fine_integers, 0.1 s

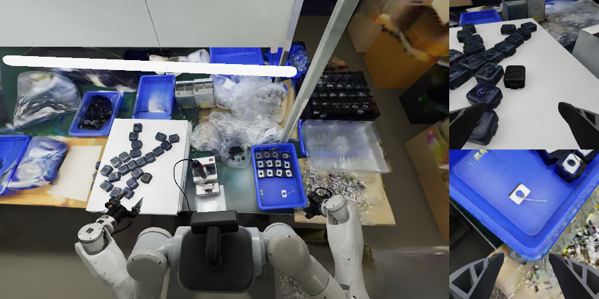R 189 -441 107, 31 18 -94, 64 -76 6, 51. L 256 405 183, 77 -32 -56, -39 -92 -1, 82. Camera -21 -28 1197, 45 -1 -89, -5 -100 -1
18919,-44082,10715,-28419,-10527,-5452,5058,25605,40508,18294,25730,-5215,13746,8240

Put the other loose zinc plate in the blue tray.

17632,-44434,7598,-29837,-5872,-5833,5176,25605,40508,18294,25730,-5215,13746,8240
